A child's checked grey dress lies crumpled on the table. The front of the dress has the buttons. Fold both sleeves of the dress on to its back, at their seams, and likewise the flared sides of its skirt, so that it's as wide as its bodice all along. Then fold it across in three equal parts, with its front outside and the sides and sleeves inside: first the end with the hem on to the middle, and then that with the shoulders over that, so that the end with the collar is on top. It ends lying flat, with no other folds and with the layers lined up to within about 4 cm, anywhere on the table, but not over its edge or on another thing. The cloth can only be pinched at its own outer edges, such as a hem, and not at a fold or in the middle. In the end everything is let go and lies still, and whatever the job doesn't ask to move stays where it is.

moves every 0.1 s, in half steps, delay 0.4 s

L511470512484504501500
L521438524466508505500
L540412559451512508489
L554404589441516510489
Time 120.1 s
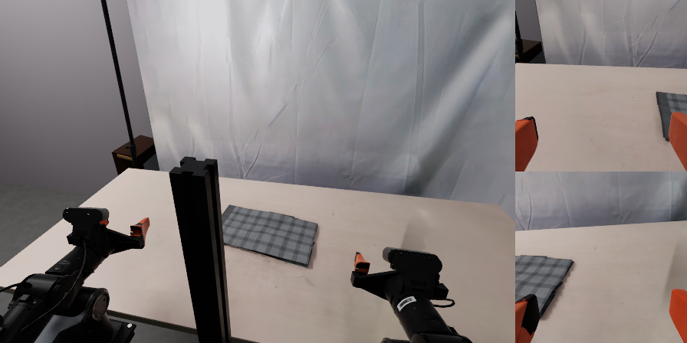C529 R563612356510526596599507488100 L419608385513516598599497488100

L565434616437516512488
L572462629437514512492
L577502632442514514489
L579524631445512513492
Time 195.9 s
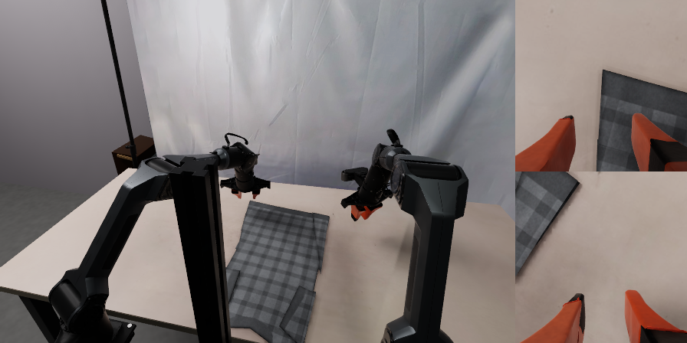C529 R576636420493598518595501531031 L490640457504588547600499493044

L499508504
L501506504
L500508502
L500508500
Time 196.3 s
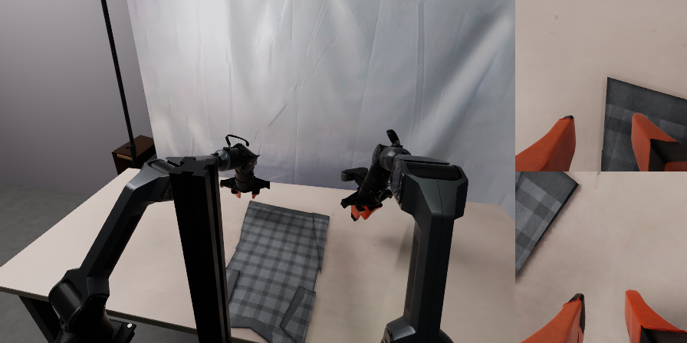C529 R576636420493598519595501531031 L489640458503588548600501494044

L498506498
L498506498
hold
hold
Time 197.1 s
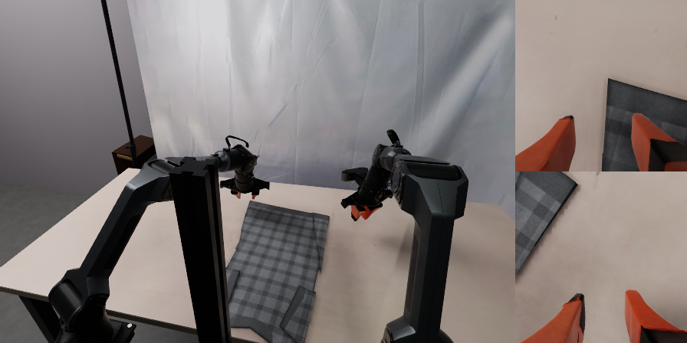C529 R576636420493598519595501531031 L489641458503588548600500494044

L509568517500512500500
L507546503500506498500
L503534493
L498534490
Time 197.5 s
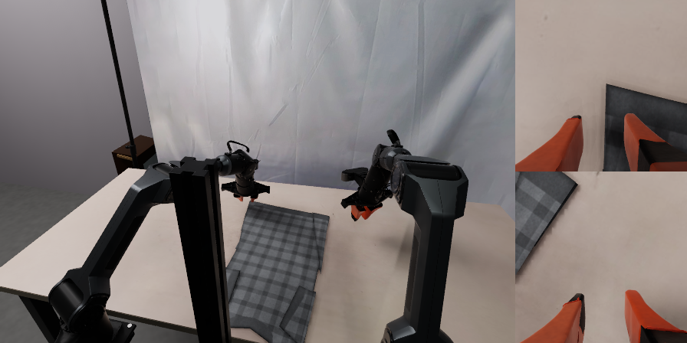C529 R576636420493598519595501531031 L490649461504588548599502488032

L498534490
L498534490496500501469
L498534490494498501469
L492536489493498504484
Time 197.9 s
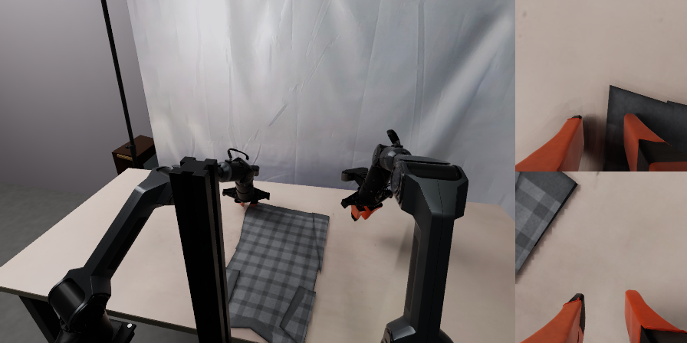C529 R576636420493598519595501531031 L491653463507587549599501484032

L487536488493498505489
L488516492493498505490
L491496496493498505490
L491484496503500518490
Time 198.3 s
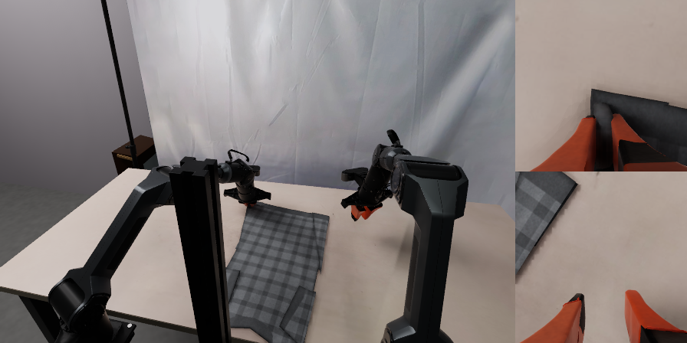C529 R576636421493598519595501531031 L492653463510586551599499484012

L493472497516502528490
L497454496530504541490
L511436494542508549490
L519424492546512556490
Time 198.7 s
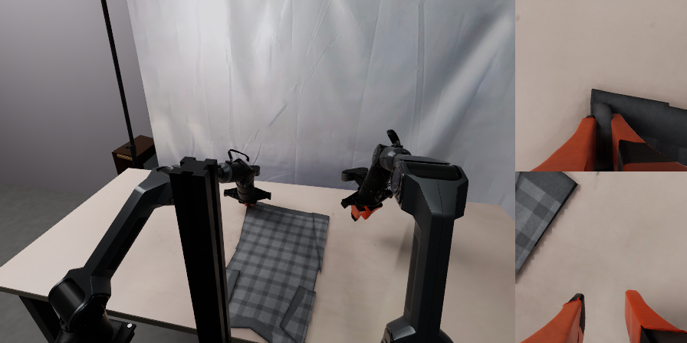C529 R576636421493598519595501531031 L492653463508586550599500484012

L521416492546512560490
L536428485542514559490
L547442481538514558490
L560462474534520548490
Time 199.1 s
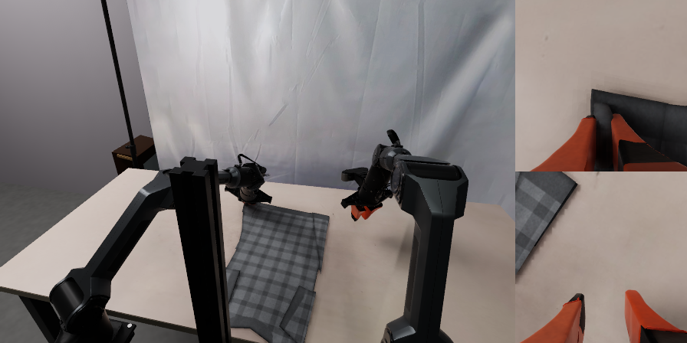C529 R576636421493598519595501531030 L491649463491577563595526483012

L568476470532526541490
L566490471524528530490
L562502472519528523490
L554512475507522515490
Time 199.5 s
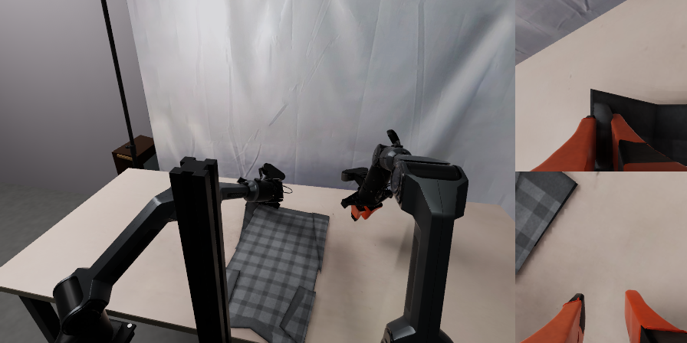C529 R576636421493598519595501531030 L497641461476556580578559482012

L551516480500518510490
L536506487498512500519
L527498491497508494519
L532504486492504479524
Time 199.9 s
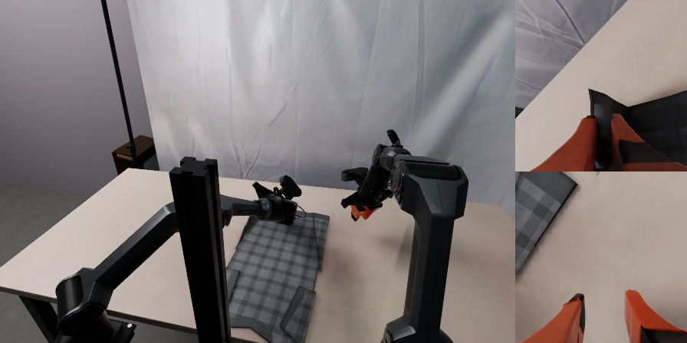C529 R576636421493598519595501531030 L507643456482542589563575478012

L539510480486502468513
L544494477484502462506
L548472474484502462500
L541450480491502473500
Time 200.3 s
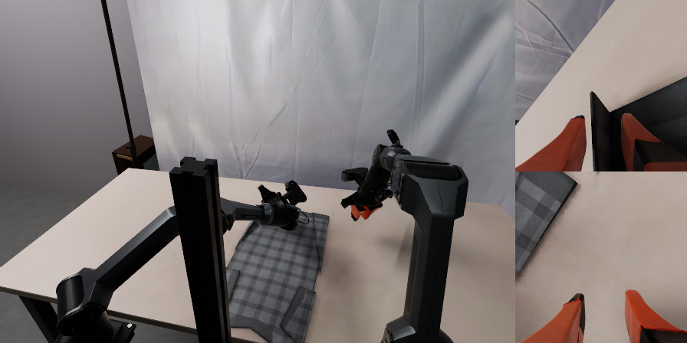C529 R576636421493598519595501531030 L511645455486543589560575473031

L534432485497500482500
L525436491500502490500
L517450493503500493500
L509462494
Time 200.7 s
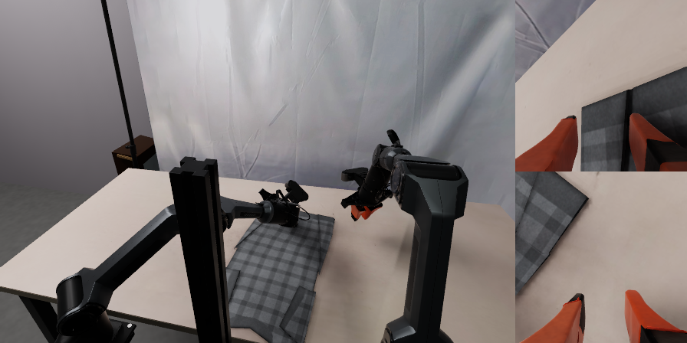C529 R576636421493598519595501531030 L515648452493552585571563467040

L507468495
L507470495
L507470495
L507472495
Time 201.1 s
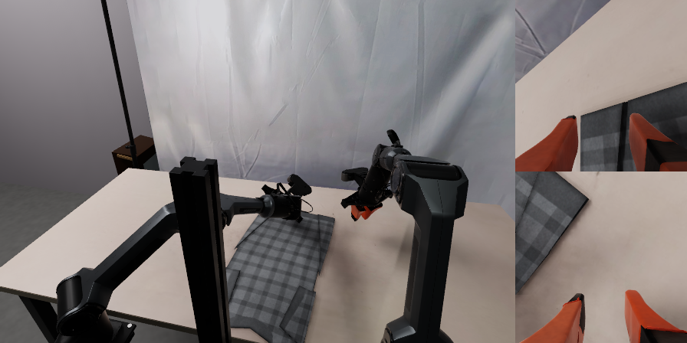C529 R576636421493598519595501531030 L518643452496554584573559466040

L506480497
L502490500
hold
hold
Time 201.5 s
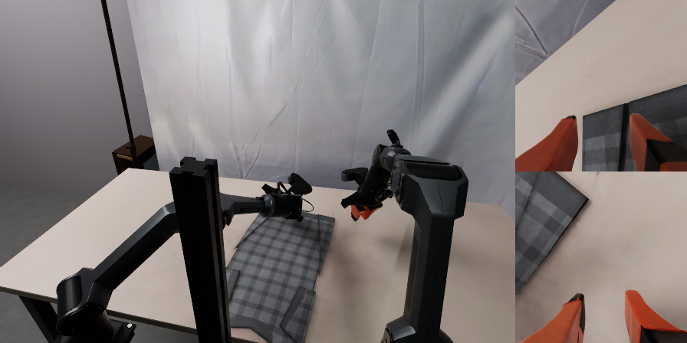C529 R576636421493598519595501531030 L518642451496553585574559467040

hold
R472484522506478499500 L482492483494502499500
R443470544509458496500 L467482468487502498500
R404476572515428495507 L444472442479504496500
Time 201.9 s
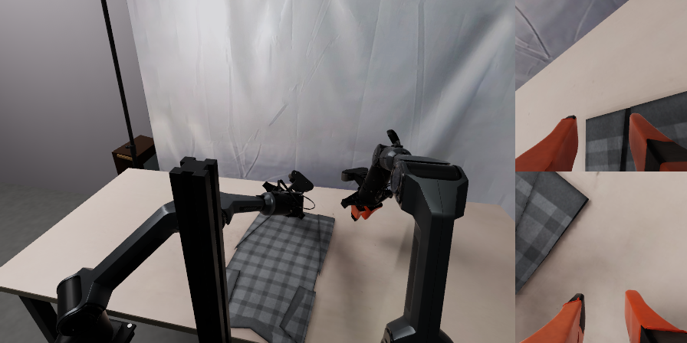C529 R576636421493598519595501531030 L519639451497553585575558467040

R368492587517406493507 L428468424474504493500
R355522592519396492509 L412474405467506490500
R355542592519396492506 L400480397464504491500
R387552569513418493505 L391492393460504492496
R416552547509438494500 L389500391460506492500
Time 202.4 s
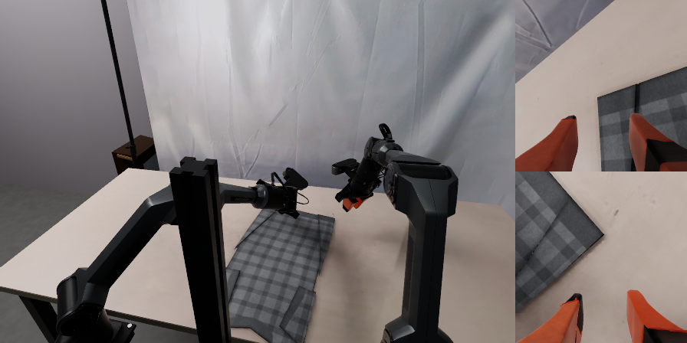C529 R568632430491596525585495553035 L512635444497559581574556462040

R453532519504466497500 L391506389460506492500
R478514504500482498500 L391510389460506494500
R489502496498492500500 L393512389458506494500
R491498494 L392514387458508494500
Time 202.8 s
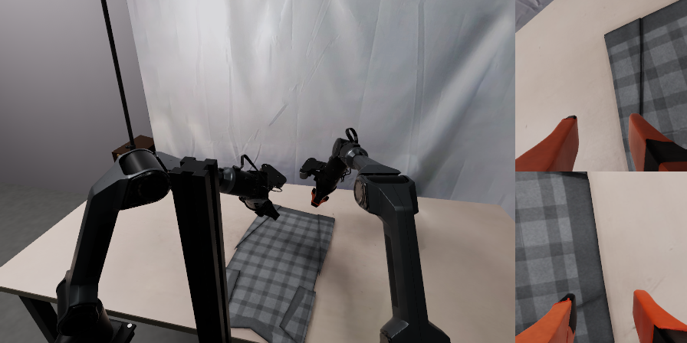C529 R547639446480594527547484587044 L495629427500574567576544451038

R491500494 L392520387460508492500
R493500493 L392524385460506494500
R493500493 L392538387460506494494
R495500497 L390546387458506494494
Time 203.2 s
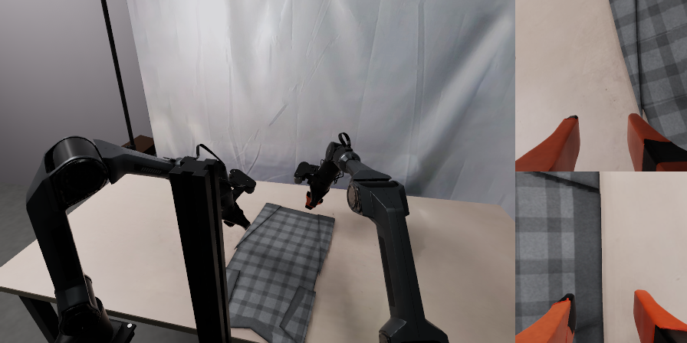C529 R544642448478594527538483591044 L476628408505587548576528442037

R498500498 L412548407467504496500
L435542427473504497500
L466526460485502499500
L484516481492500500500
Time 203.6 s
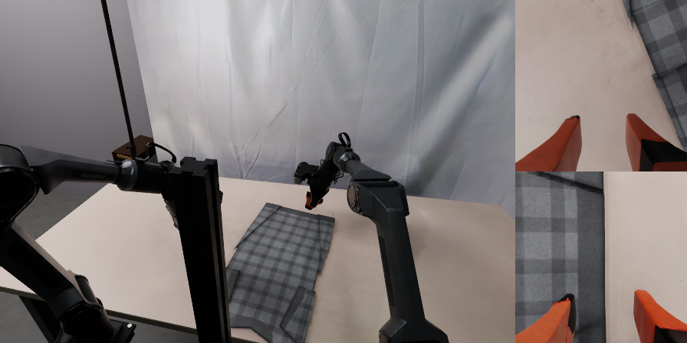C529 R544642447478594526537484591044 L457630389510595528575511435033

L495510493
L495508495
L495508495
L495510495
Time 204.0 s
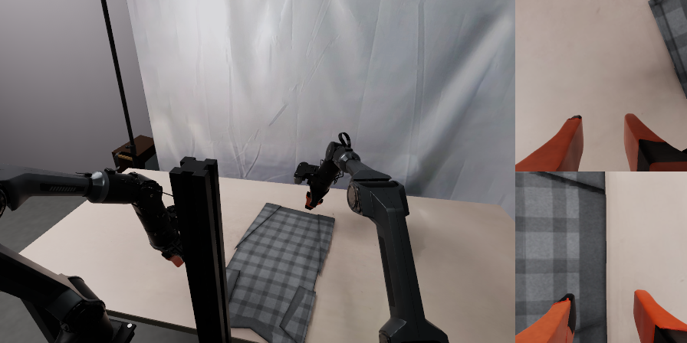C529 R544642447477594525537484592044 L447635378512598515574501432032

L495508497
L498506498
hold
hold
hold
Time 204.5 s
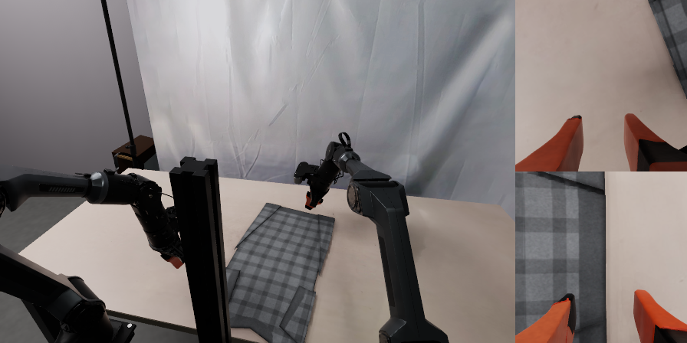C529 R543642447477594526537484592044 L447635378512598514574500433032

R496530509499504494485
R493558518496508489485
R497570515496508489493
R500568510498506492500
R505552503
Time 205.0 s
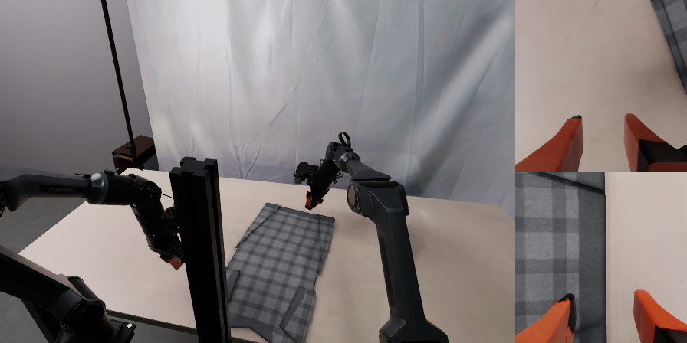C529 R543642447478594526537484592041 L446636377512598513574500433032

R509542496
R509528496
R507526496
R507528496500502498469
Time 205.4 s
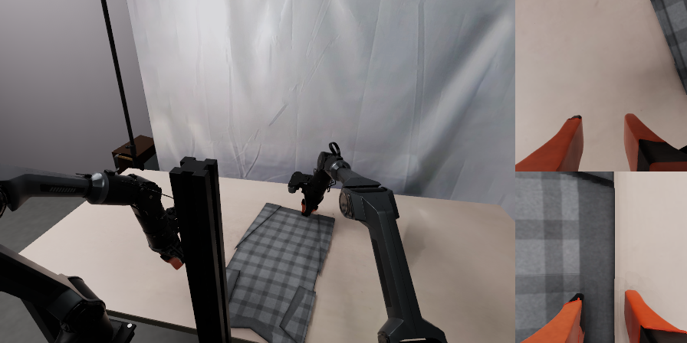C529 R541652448482596523537485592030 L447636377512598514574500433032

R507528496498502498469
R509528492496502499484
R508526490496500499489
R507508496496500499489
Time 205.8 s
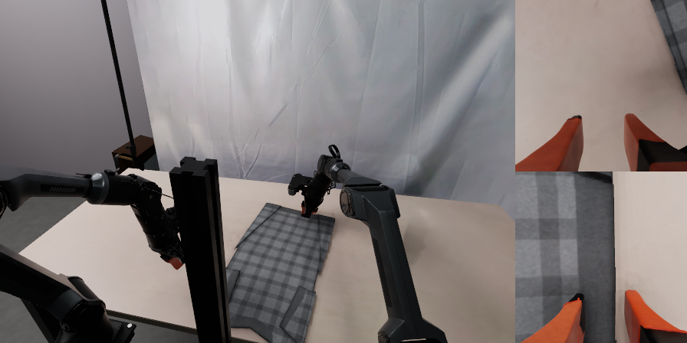C529 R541653449482595526538483591023 L447636377512598514574500433032

R506488501495502497489
R502462491497502496490
R500440482
R492404469509502494490
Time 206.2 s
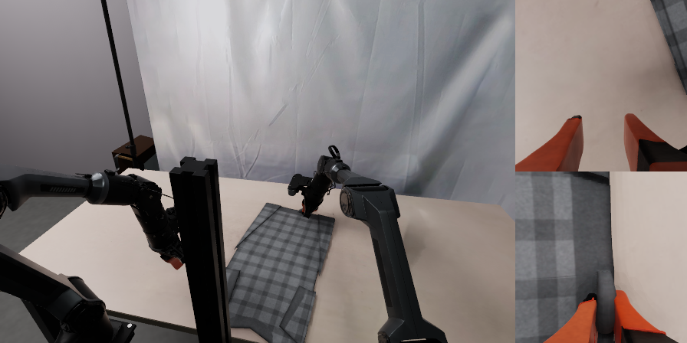C529 R541654449482595526538482591012 L447636377512598514574500433032

R484376458517502493490
R475360446528502488490
R470354439538502486490
R465362423542502484490
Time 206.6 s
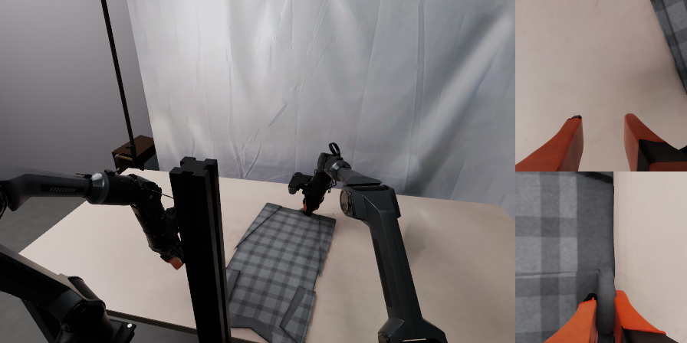C529 R542650447483596524538484591011 L447636377512598514574500433032

R460370412542502484490
R456388399540502486490
R452402391537504489490
R448442380535504491490
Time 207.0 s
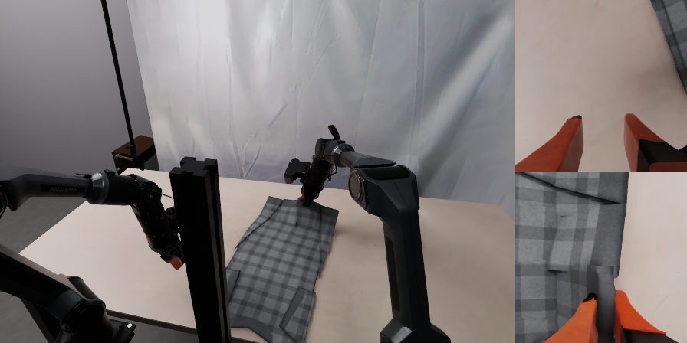C529 R537630436489593536536471588011 L447636377512598514574500433032

R444476372533504491490
R445522376533502491490
R447550386531502494490
R452572403530502496490
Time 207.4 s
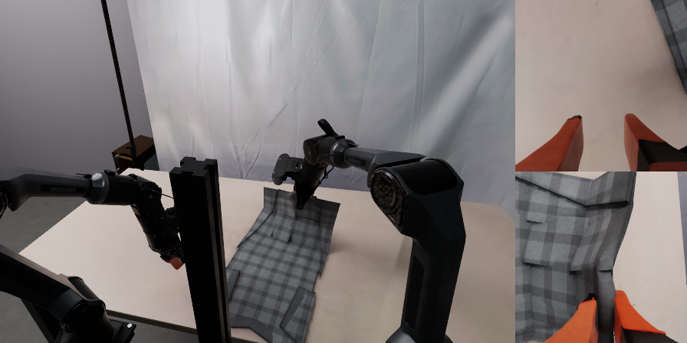C529 R529614418497585552532451581011 L447636377512598514574500433032

R455582415528502499490
R463588434525502501490
R472596449520502500490
R483580467516502501490
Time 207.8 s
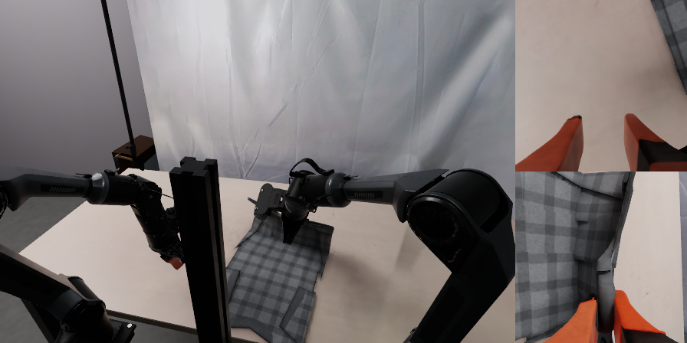C529 R520620396504577564527437573011 L447636377512598514574500433032

R489560478515502501490
R494528491511502502490
R498506500508502500490
R503496504506502501490
